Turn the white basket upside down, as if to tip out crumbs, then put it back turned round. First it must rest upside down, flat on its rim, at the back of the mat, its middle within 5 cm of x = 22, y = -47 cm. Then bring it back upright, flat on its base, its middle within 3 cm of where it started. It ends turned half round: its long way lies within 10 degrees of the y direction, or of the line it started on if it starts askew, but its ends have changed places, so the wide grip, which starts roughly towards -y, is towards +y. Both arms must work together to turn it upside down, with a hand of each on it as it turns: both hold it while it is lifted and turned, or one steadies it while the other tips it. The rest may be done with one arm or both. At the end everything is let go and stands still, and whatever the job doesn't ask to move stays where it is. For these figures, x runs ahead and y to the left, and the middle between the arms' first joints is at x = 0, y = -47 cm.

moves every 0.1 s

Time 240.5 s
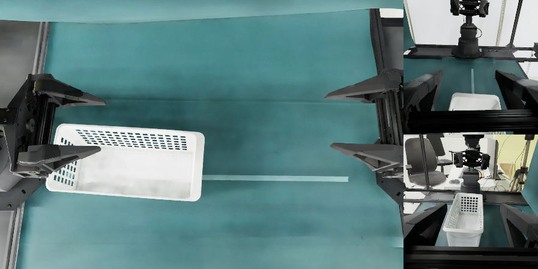C573 R547622294400494500500499600067 L462628294600502499500495400068

L501506504501499506500
L503514508502497512500
L505521515505495521493
L507525521506494528493
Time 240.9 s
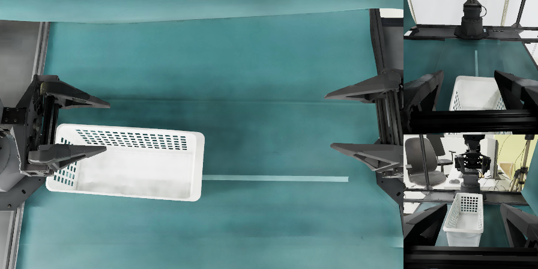C573 R547622294400494500500499600067 L462634295599517501502497400065

L506528521505495534490
L506528519504496536494
L505526517501498536492
L504525515501500536494
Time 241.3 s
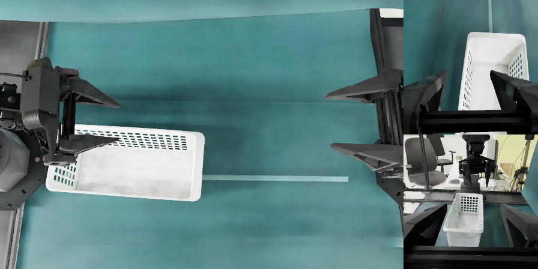C573 R547622294400494500500499600067 L463649302578563507504505400053

L503524513499501535492
L502524510498502536495
L501523509497503535493
L501521508497504535495
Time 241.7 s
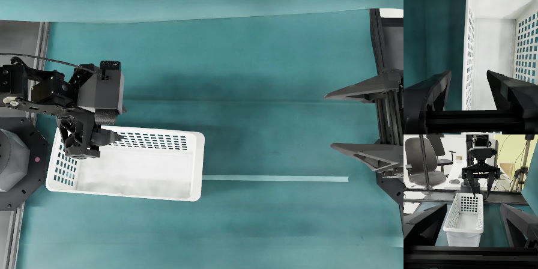C573 R547622294400494500500499600067 L463660304541591502498503400044

L501520507495504534493
L501519505494505534495
L500513504495504527500
L500508503496503519500
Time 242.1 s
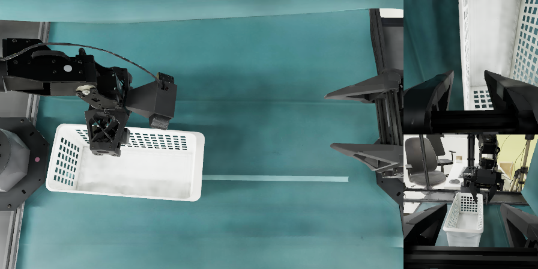C573 R547622294400494500500499600067 L462669305502600494493495400039

L502500503498501508500
L503495504
L503492504
L503492503
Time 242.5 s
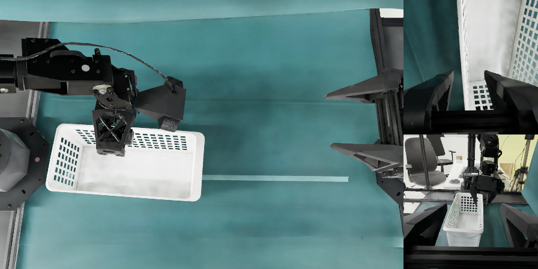C573 R547622294400494500500499600067 L462670305495600493492493401039

L503491503
L503492503
L502492503
L501494501
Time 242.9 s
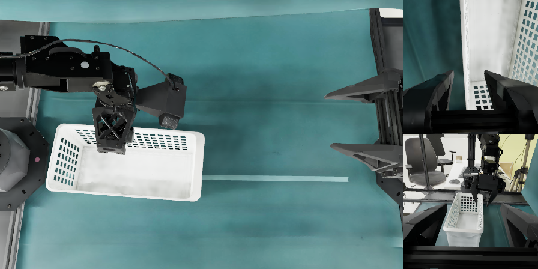C573 R547622294400494500500499600067 L463669306496600493492493401039

L501495501
L501497500
hold
hold
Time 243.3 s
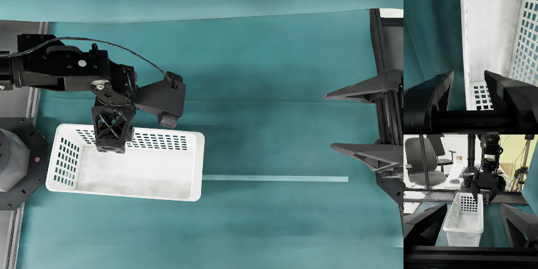C573 R547622294400494500500499600067 L463668306497600493492493401039

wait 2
L500511500
L500522499
L498537499500500501492
L496548499499500503492
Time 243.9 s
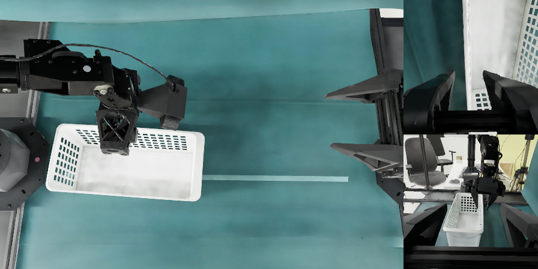C573 R547622294400494500500499600067 L464673306500600494492494400035

L495544498499500503491
L494536499499500503495
L494527499
L494522499
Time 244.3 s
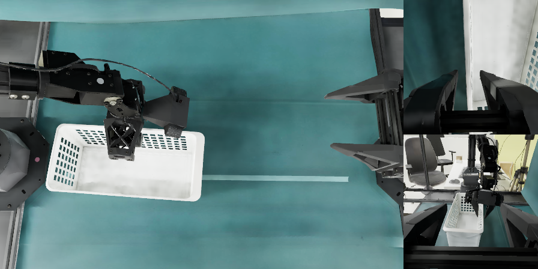C573 R547622294400494500500499600067 L464684306499600493492493401027

L494515499500500502474
L493511499500500503474
L494508498500500502487
L493508499
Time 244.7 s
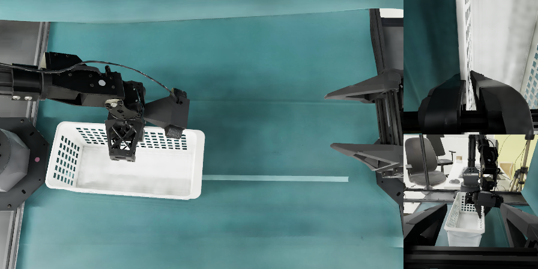C573 R547622294400494500500499600067 L465685306500600493492493401002

L493508499
L493508498
L494495499
L494484499
L494474499
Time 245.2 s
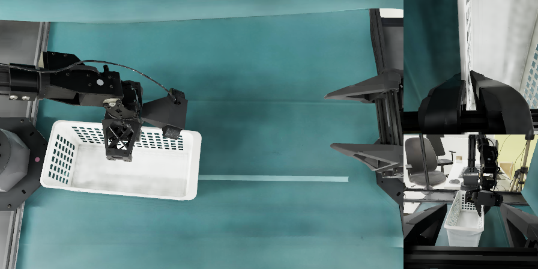C573 R547622294400494500500499600067 L463685306497600493492493401002

L500465499
L502474500
L503485499
L502494499
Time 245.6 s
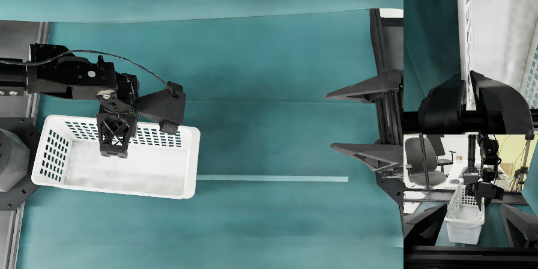C573 R547622294400494500500499600067 L462677306496600493492493401002

L502496499
L502496499
L502496499
L502496500
L501498499
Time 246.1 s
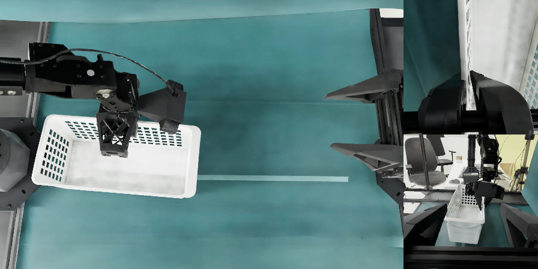C573 R547622294400494500500499600067 L463676306497600493492493401002

hold
hold
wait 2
L510500510
L520500521500499500500
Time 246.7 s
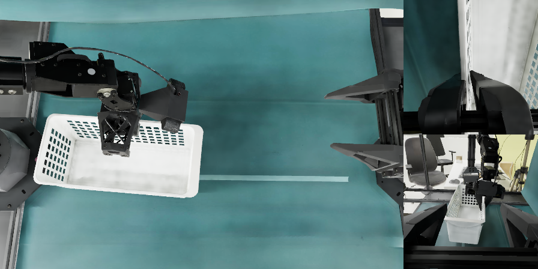C573 R547622294400494500500499600067 L465675307498600493492493401002

L535501539499498501500
L545501553499496502500
L552499560500496501500
L554499561500497501500
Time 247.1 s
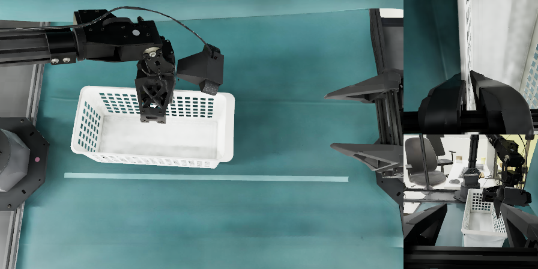C573 R547622294400494500500499600067 L482674324498600493495493400002

L553500561500497501500
L553502561
L548512556499498500500
L543519551500498500500
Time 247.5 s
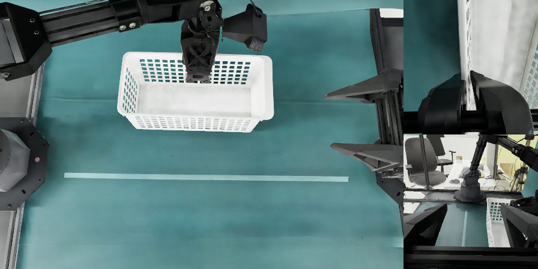C573 R547622294400494500500499600067 L500676343497600493498493400002

L525526532
L510528516
L503523506
L501517503
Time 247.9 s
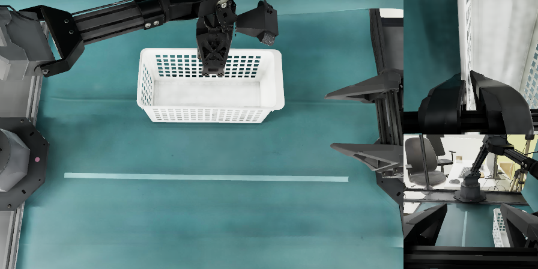C573 R547622294400494500500499600067 L505684349498600493499493400002

L497513501
L496507501
L496507501499500501526
L496507501499500501526
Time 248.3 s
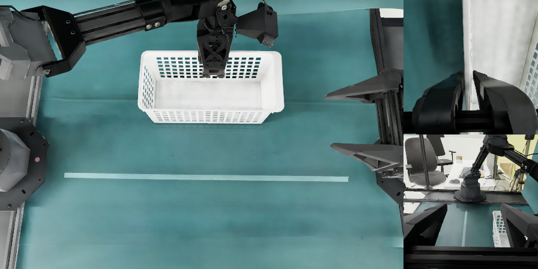C573 R547622294400494500500499600067 L506686349498600493499493400017

L496507501499500501517
L495505500
L496504500
L497502501
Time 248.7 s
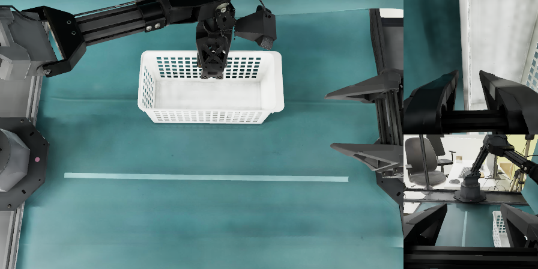C573 R547622294400494500500499600067 L505687348497600493499492400026

L498500502
L499487501
L500473500
L501453501505499497500
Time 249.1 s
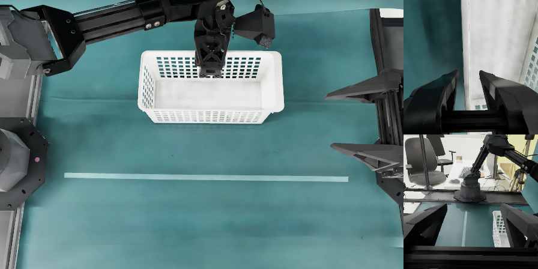C573 R547622294400494500500499600067 L503685349495600492499491400026

L503437502510498493500
R500506507503502500500 L500438501521498484500
R501514514505505499500 L496448497530498478500
R501526527509510497488 L488461491532502474496
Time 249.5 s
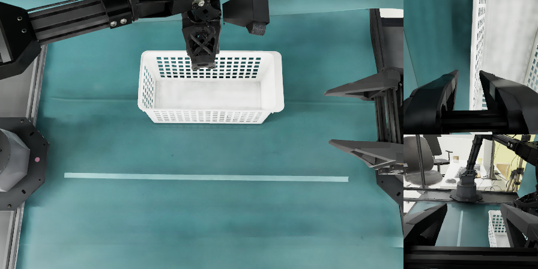C573 R547624297400494504504495600065 L501669350512598516504516401025

R501536536512512495488 L480470488531506472500
R502541540513512493485 L470476488527509470495
R502542541512511492491 L463480487523511468500
R502545538508508489486 L458487485517514468495
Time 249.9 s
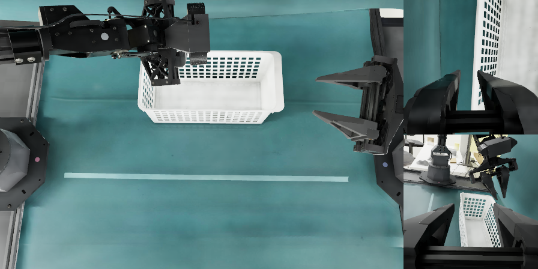C573 R547637310401500517517481597047 L490661346547578541506544410020

R503544537505506489490 L456493482512515469500
R503544537501503488485 L453499484506514470500
R503543534497500488490 L452505482500514471500
R503541531492497489485 L454512481491514473495
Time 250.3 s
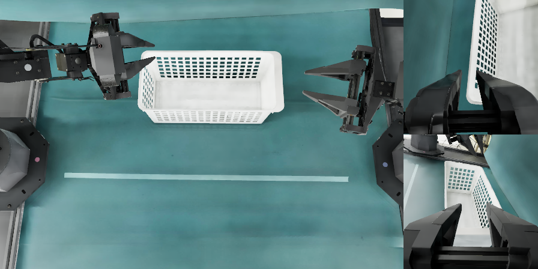C573 R548653323403515520517479596029 L474659341578551536511546412016

R501538530490495490490 L456519480485515476495
R500533529487492493486 L466524481475515480495
R500532527484490494490 L474526483466515481500
R501524521487491497492 L485524487468513487500
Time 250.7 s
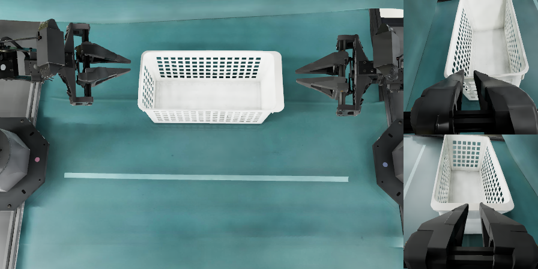C573 R548666333404527508507496600012 L462665337593534511506517402011

R501516514490492498500 L493518491473511491500
R500507507495495500500 L499512492484507495500
R500501503 L501505497492503498500
R500498502 L502503500497501499500
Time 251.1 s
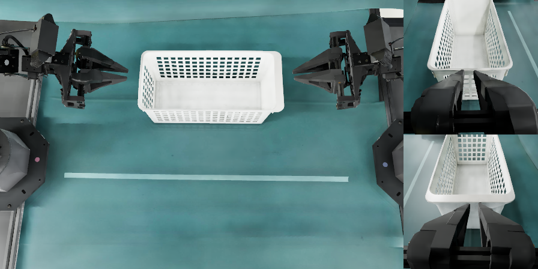C573 R548669335404529500501503600009 L460668334596529499499500400011

R500497501 L502503501
R500496502 L502502501
R501497501 L501502502
R500497502 L501502502
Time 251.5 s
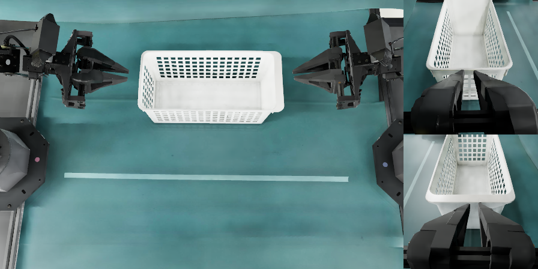C573 R548669335404529500501503600009 L461668334596529498499499400011

R500497502
R500498501
R500497500
hold
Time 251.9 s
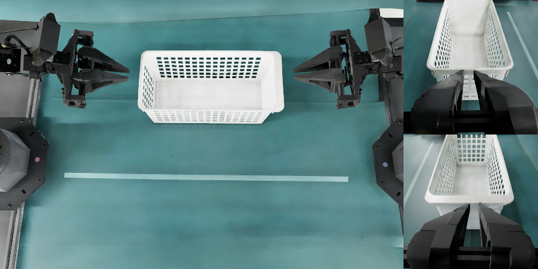C573 R548669335404528500501502600009 L461669334596529498499498400011

hold
hold
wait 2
R501514499500500499500 L497513500500500501500
R501528497500500497500 L494527499500500503500
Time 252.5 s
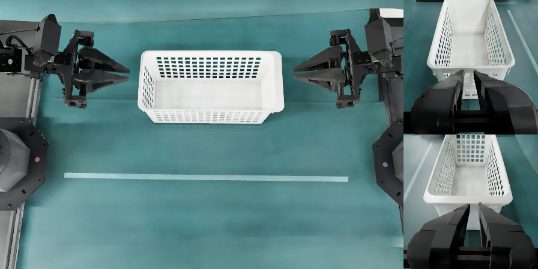C573 R548670336404528501501500600009 L460671335596529498498500400011

R495551495499501494500 L498548498499501506500
R489566491498501492500 L502563495498501508500
R480559489496500492500 L513555492497501507500
R475543491496500493500 L523538491498502506500
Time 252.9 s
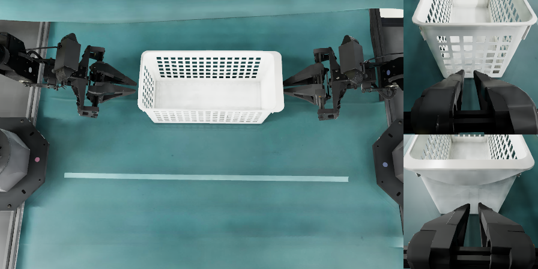C573 R544688335406535502503501600009 L462689335593537498499499400011

R475523495499500496500 L525519493499502504500
R479513496 L521510494
R485505494500497500500 L515502492500502500500
R488500492501496501500 L511497489500504498500
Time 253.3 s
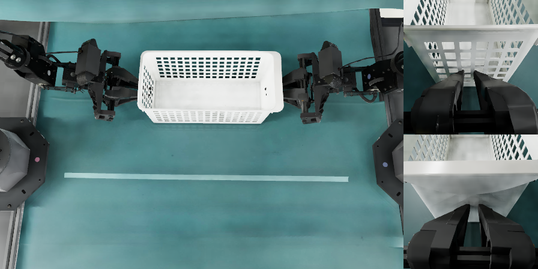C573 R537691334407537503503502600009 L468693335592539498498499400011

R492499492501496501500 L507496490500504498500
R493497493501496501500 L506494490500504498500
R493490492501496501500 L506488489501504499500
R493485492501496501500 L507482490501504499500
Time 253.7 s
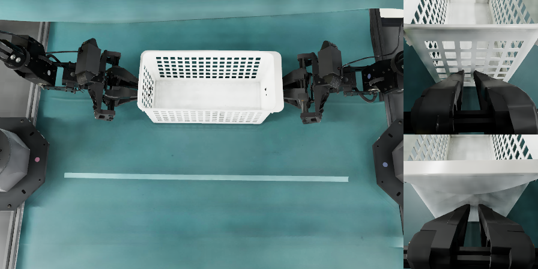C573 R537692334407537502503502600009 L469692335592539498498498400011

R493480493501496501500 L506478490501504499500
R493478492502496501500 L507476489501504498500
R492482493502496502500 L506482488501504498500
R493489491502496502500 L506488488501504498500
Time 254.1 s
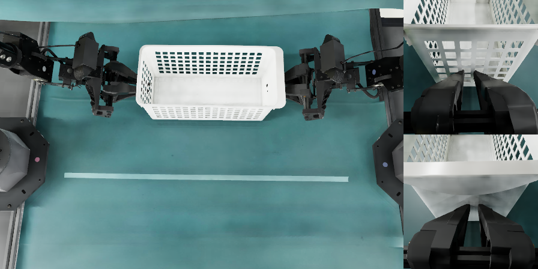C573 R538687335408538502503503600009 L469688335592539498499498400011

R492491491502496503500 L506491487501504498500
R493493491502496502500 L506492488501504498500
R493493491502496502500 L506493487500504498500
R493493491502496502500 L506493488500504498500
R493493491502496502500 L506493487500505498500
R493493491502496502500 L506492488500504498500
R493494491502496502500 L506493488500504498500
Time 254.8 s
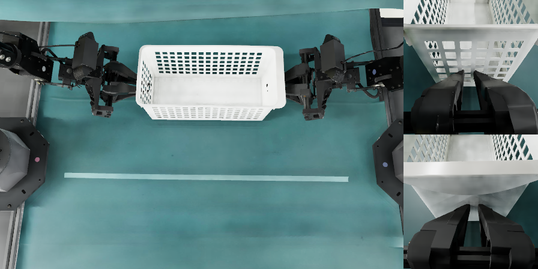C573 R537687335408538502503503600009 L469687335592539498498498400011

R492493491502496502500 L506493488501504498500
R493493491501497502500 L506492488501504498500
R493493491501496502500 L506492488501504498500
R492493491502496502500 L506492488501504498500
R493494491502496502500 L506493488500504498500
R493486492508496504500 L506485489506504496500
R493478494513496506500 L506477491512504493500
R494475494524495509500 L507474491524505490500
R494475493533494511500 L507474491532506487500
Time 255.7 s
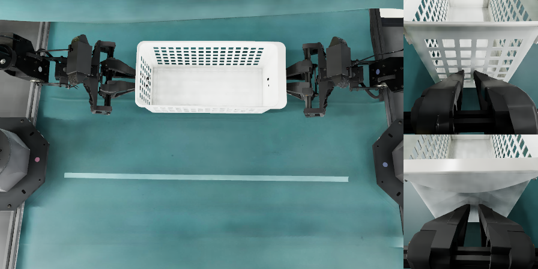C573 R537682337406532508502482598009 L469683337594533505498519402011

R493477494538493511500 L507476491537507487500
R494480493539493510500 L507479489538508488500
R494485492540491509500 L507483488539509489500
R494487492541490508500 L507485487540511490500
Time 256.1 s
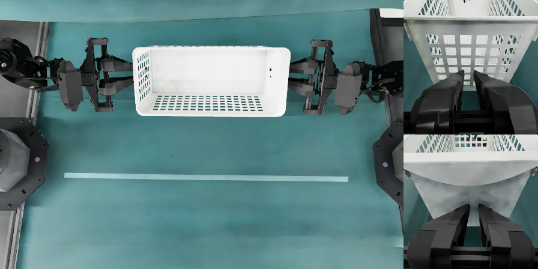C573 R537676338403518515501440580009 L469677339597519513499560420011

R494489492542489507500 L507486489542512491500
R494490494543488506500 L507487490543512492500
R494490497544488504500 L507487493543512493500
R494490499544488503500 L507488494543513494500
